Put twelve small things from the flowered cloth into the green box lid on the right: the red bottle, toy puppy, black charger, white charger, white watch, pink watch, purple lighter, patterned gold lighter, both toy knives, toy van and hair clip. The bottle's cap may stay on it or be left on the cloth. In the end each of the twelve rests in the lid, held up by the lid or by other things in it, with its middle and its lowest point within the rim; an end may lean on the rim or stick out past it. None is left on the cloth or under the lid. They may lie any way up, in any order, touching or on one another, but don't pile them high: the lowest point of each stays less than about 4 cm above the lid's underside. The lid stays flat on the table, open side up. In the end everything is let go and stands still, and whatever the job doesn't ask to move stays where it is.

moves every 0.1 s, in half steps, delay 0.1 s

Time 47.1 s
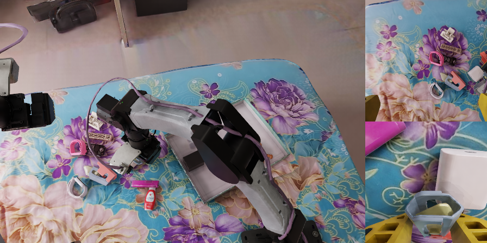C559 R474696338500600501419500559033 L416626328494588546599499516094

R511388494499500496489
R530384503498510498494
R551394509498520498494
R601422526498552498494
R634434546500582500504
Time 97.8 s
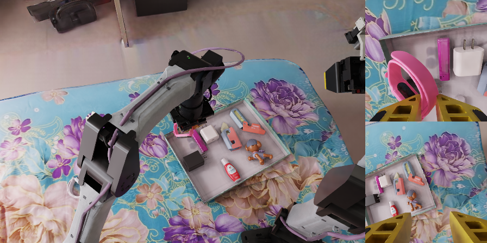C559 R583625347479586547598516514036 L506677349504600502591496541012

L505544497496486501500
L502560500498490500500
L502566500498492500500
L504560503500494498500
L499542508500494498500
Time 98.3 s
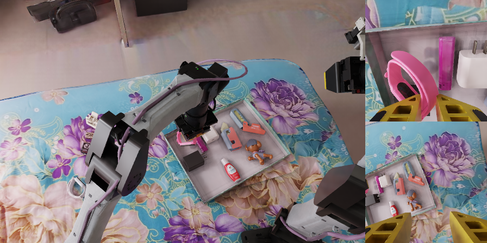C559 R583625347479586547598516514036 L506687347501600499589500546012

L490536508
L492522509
L493514507
L499502508
L499500506
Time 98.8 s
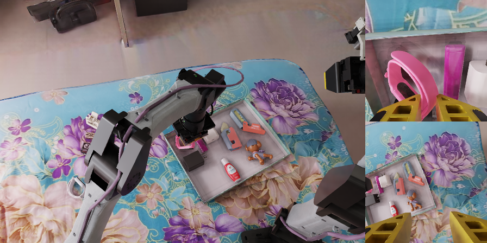C559 R583625347479586547598516514036 L506692347501600499589500546012

L497500504
L496500501
L496500501
hold
hold
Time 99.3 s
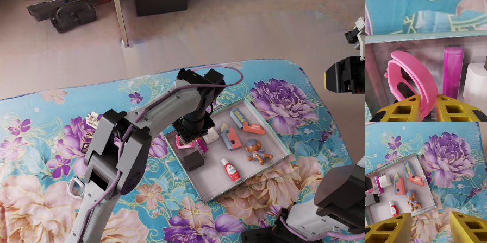C559 R583625347479586547598516514036 L505693348501600499588499547012

hold
hold
hold
hold
hold
L500498500500502500514
